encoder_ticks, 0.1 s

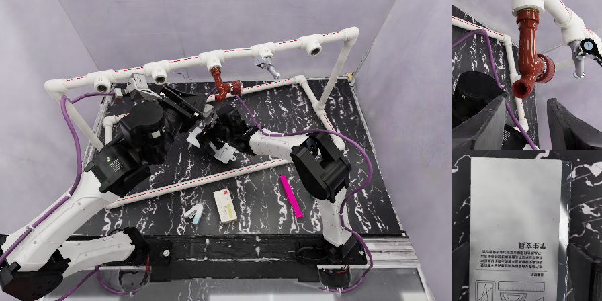R joints 42 120 81 5 -15 -10, 390 97 64, 42 72 -55, 86 -50 1, 78. L joints -47 62 72 -17 -33 -60, 290 95 395, 96 -24 -11, -5 -57 82, 34. Camera -121 22 852, 51 1 -86, 0 -100 -1
2531,3419,2965,2109,1882,1938,78,1511,2755,2862,1851,1678,1371,34

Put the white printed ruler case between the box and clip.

2528,3378,3008,2045,1868,1935,37,1511,2755,2862,1851,1678,1371,34
